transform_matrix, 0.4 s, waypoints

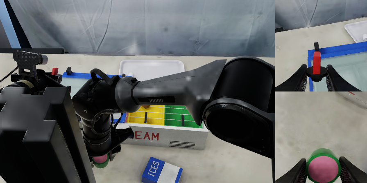R 181 53 69, 9 4 -99, 41 -91 0, 41. L 402 215 145, 90 -16 -40, -21 -97 -10, 25. Camera -157 -48 592, 75 2 -66, 3 -100 0
right matrix: 0.906 0.413 0.092 0.181 0.411 -0.911 0.044 0.053 0.102 -0.002 -0.995 0.069; gripper: 0.041
left matrix: 0.375 -0.214 0.902 0.402 -0.173 -0.972 -0.158 0.215 0.911 -0.097 -0.401 0.145; gripper: 0.025

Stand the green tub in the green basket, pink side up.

right matrix: 0.977 0.190 0.096 0.182 0.189 -0.982 0.018 -0.109 0.098 0.000 -0.995 0.116; gripper: 0.000
left matrix: 0.374 -0.214 0.902 0.402 -0.174 -0.972 -0.158 0.215 0.911 -0.098 -0.401 0.145; gripper: 0.014
